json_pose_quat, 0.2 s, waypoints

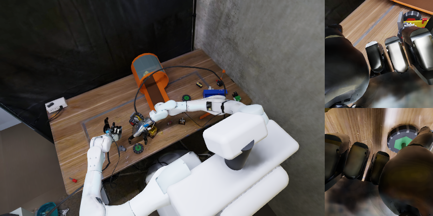R 400 206 46, -42 27 -87, -55 -83 1, 90, tips 24 -108 247, 24 -218 246, 32 -137 143, 51 -142 133, 63 -143 118. L 552 311 195, 89 -45 -1, -19 -35 -92, 58, tips -47 133 237, -48 201 237, -17 148 143, 1 156 132, 19 160 122. Camera -127 333 1249, 48 -28 -83, -50 -86 0
{"right": {"position": [0.400, 0.206, 0.046], "rotation": [0.071, -0.924, 0.281, 0.249], "gripper": 0.090, "thumb": [0.024, -0.108, 0.247], "index": [0.024, -0.218, 0.246], "middle": [0.032, -0.137, 0.143], "ring": [0.051, -0.142, 0.133], "little": [0.063, -0.143, 0.118]}, "left": {"position": [0.552, 0.311, 0.195], "rotation": [0.239, -0.491, 0.515, -0.661], "gripper": 0.058, "thumb": [-0.047, 0.133, 0.237], "index": [-0.048, 0.201, 0.237], "middle": [-0.017, 0.148, 0.143], "ring": [0.001, 0.156, 0.132], "little": [0.019, 0.160, 0.122]}}

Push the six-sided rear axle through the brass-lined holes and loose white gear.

{"right": {"position": [0.393, 0.209, 0.032], "rotation": [0.081, -0.911, 0.321, 0.245], "gripper": 0.092, "index": [0.024, -0.217, 0.246]}, "left": {"rotation": [0.240, -0.490, 0.515, -0.661], "gripper": 0.061}}
